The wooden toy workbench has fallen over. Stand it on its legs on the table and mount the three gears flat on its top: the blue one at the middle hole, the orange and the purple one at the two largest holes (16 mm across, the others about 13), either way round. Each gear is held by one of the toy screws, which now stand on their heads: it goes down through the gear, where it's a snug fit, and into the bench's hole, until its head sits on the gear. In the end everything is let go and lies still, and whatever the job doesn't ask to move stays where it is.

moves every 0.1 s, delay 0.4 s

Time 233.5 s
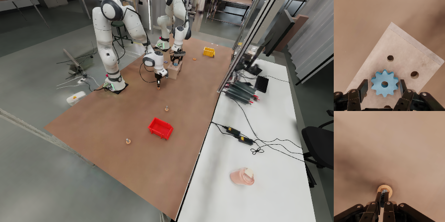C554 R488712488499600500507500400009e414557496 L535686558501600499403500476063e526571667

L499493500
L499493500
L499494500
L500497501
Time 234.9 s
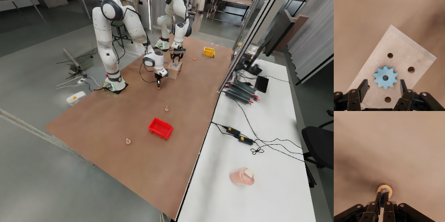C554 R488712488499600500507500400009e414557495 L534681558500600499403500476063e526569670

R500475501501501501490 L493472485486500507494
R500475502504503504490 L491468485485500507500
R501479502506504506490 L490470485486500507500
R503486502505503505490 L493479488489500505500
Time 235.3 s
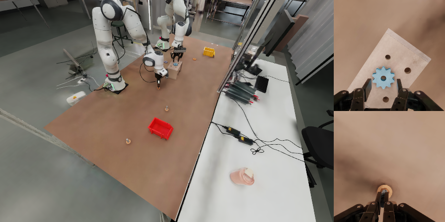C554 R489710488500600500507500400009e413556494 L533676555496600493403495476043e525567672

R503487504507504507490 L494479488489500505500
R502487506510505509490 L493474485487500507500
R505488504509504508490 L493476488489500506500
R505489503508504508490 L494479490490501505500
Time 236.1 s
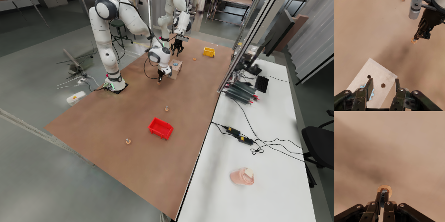C554 R490698492483597519493518402009e411555491 L527654543480589458406470482044e525560683

R506489504508504508490 L493477487489500505500
R506488502508505508490 L494477489491501505500
R503486506510506509490 L494472486489500505500
R504487504509505507490 L495476487490500505500
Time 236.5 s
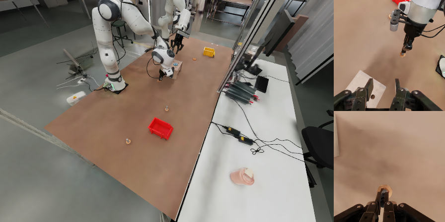C554 R491692495473590534482530406009e416557491 L524642537473577443409459489044e525559685

R505486502509504508490 L495480490495500503500
R505484508511506511490 L495475488496500502500
R508481507513508513490 L495474489
R508482504513508512490 L497486494
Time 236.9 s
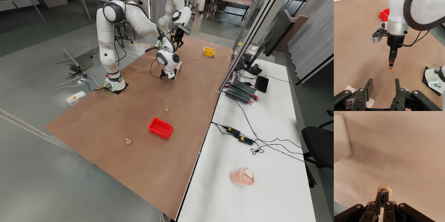C554 R493688496467581548471539413009e423561491 L521632532467567433412452495044e526559687

R506481506513507512490 L500496498
R507480507513507512490 L501498498
R507481506513507512490
R507481506512507512490
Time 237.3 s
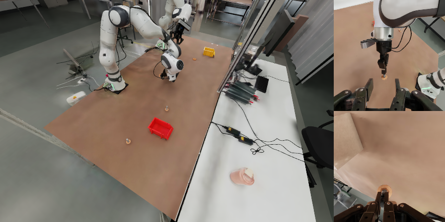C554 R495682500460565565455547424009e432567489 L520624529466563431413450497044e525558687

R507481506512507512490
R507481506513507512490
R507481505513508513490
R507481505513508513490
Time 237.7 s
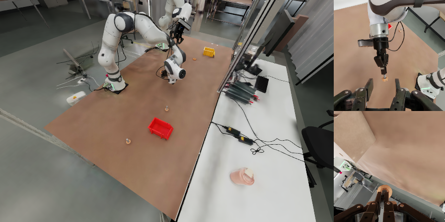C554 R498674503458544580439551440009e439574484 L520623529466564431413450497044e525558687

R507480506512507512490
R507480507512507512490
R507481506512507512490
R507481505513508512490
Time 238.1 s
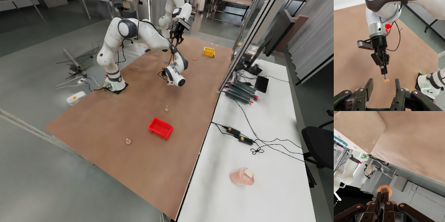C554 R501667506463520591423548458009e444579479 L520623529466564431413451497044e525558687

R506481506513508512490
R506481506513507512490
R506481506512507512490
R507481506512507512490
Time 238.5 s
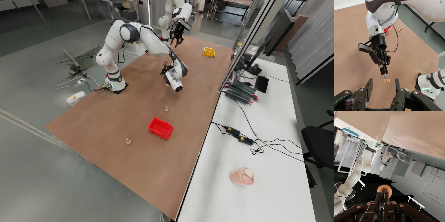C554 R504659509472497596412540475009e447583476 L520623528466564431413451497044e525559687

R506481506513508512490
R506480506513508512490
R506480506512508513490
R506479506512507512490
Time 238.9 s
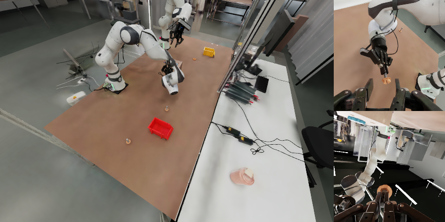C554 R507652512485475596404526492009e447584473 L520623528466564431413451497044e525559687

R506479506513507512490
R506481507513508512490
R505482506512508512490
R504483505510506510490
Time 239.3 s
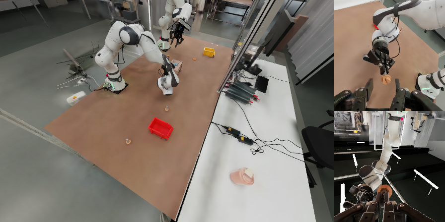C554 R511645514502456590401509507009e446583472 L520623528466564431413451497044e525559687

R504486503507504507490
R504489502506503506490
R502490502505503506490
R502491503505503505490
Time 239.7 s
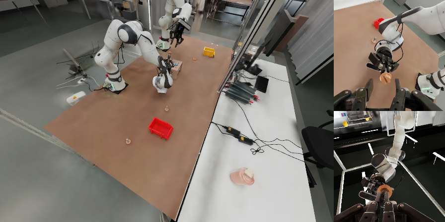C554 R513639517520442579402490517009e444580473 L520623528466564431413451497044e525559687

R502491503505503505490
R501493501503502503490
R500493501503502503490
R501492501503502503490
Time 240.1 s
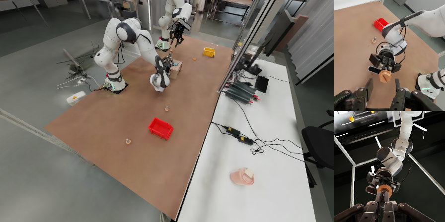C554 R515635518528438573404481521009e442577473 L520623528466564431413451497044e525559687

R501495502503501503490
R499497501
R499497499
R499497499
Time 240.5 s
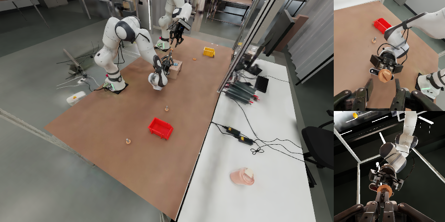C554 R516633518534436568406475523009e440576474 L520623528466564431413451497044e525559687

R499497500
R499498500
hold
hold
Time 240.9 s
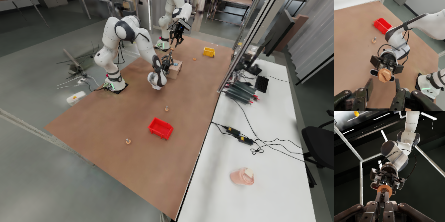C554 R516633518535435568406473523009e440575474 L520623528466564431413451497044e525559687

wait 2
L499503497501499501500
L498506493
L497507491
L498505492500499501500
L498504494
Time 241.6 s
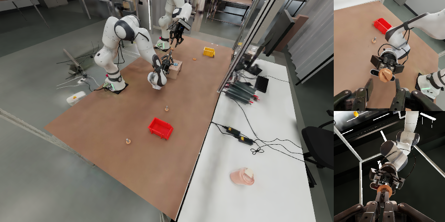C554 R516633518535435568406474523009e439575474 L520624528466564431414450496044e526559686

L498503494
L499503496
L499503496
L499503496
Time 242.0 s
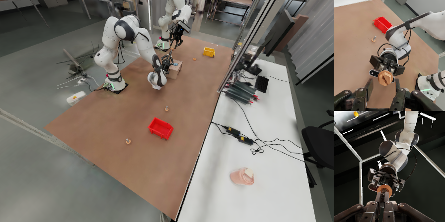C554 R516633518535435568406474523009e439575474 L518626525466564431414449495044e527561683

L499502496
hold
L501499500500499500460
L500500500500499500460
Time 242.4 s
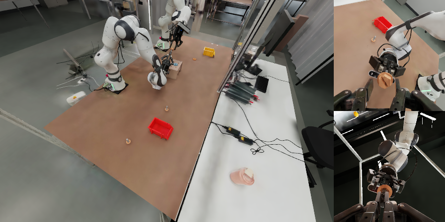C554 R516633518535435568406474523009e439575474 L518628524466564431414449495044e528562682

L500500500500500500460
L500500501500500500469
L500500501500500500475
L500500501500500500475
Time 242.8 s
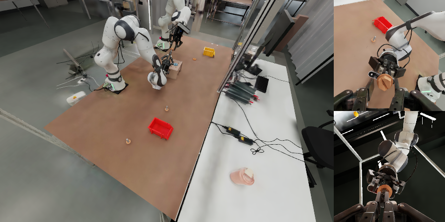C554 R516633518535435568406474523009e439575474 L518628523466564431414449495031e528562681

R500501500500500500525 L500500501500500500475
R500501499500500500525
R498503497500500500524 L502498503
R497505495500500500516 L502495505
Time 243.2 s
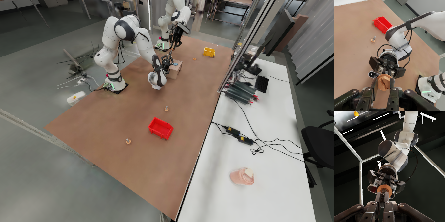C554 R516633518535435568406474523009e439575474 L517628523466564431414449495025e528562681

R495511488499500500506 L505497512503500499490
R493516483 L507501518506500497490
R494518477494499500500 L510514521511500494490
R496518476490499500500 L510524522514501493490
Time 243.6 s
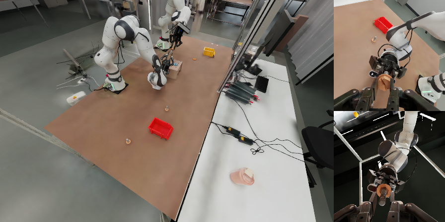C554 R515633517535436568406473523034e440575473 L518627524467564431414449494025e527561682

R498510484492499500500 L507519512510500495490
R499509484491498501500 L507517511509500495490
R500515482486497502500 L507523516512500493490
R501512480487498501500 L508522515512500494490
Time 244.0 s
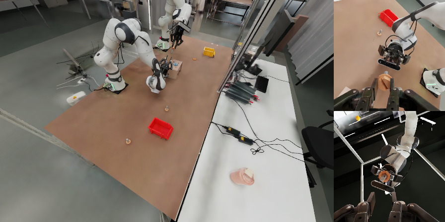C554 R513641509535442573406475524035e441577470 L522632533471575441411456489025e524559685

R500509479488498502500 L508519513511500494490
R499516482486498503500 L509524516513500494490
R500513482487498501500 L508521513511500494490
R500509479488498501500 L507520511510500494490
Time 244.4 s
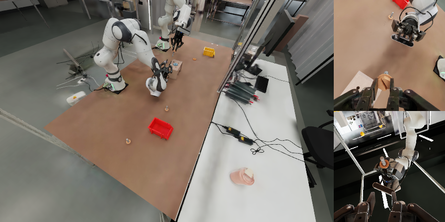C554 R513645500534455583406477526035e439576468 L525641539477585453408466483025e523559684

R500516480486497502500 L509524516513500493490
R501513481488498502500 L508521513511500494490
R501510480488498502500 L508520511511500494490
R500516479486498502500 L509523517513500493490
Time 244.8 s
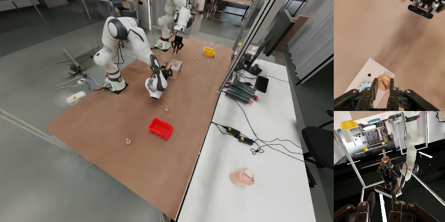C554 R512650493533471590406479528035e436573467 L528650545484593468405476479025e524561682

R500513481488498501500 L507521513511500494490
R500511478488498502500 L506519508508500495490
R500518478485498503500 L508520511509500495490
R501511481488498501500 L505515507507500496490
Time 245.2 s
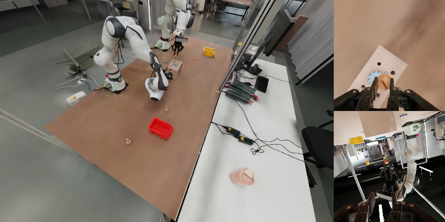C554 R513657484530491595406482529035e434572466 L532660554493599487403490476025e524563678

R501506486491498501500 L502509500503500498490
R500512487490498502500 L502506500
R501511484490498501500 L501507500
R500507488493499501500 L500507499
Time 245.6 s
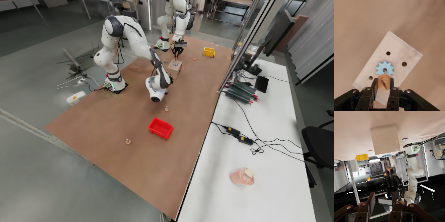C554 R513661474528509596405485529035e433572465 L534668558499600498403498476025e525566674

R500506493495499501500 L501504499
R501505494494499501500 L501503499
R501504494494499501500 L501503499
R500504494493499501500 L500503498
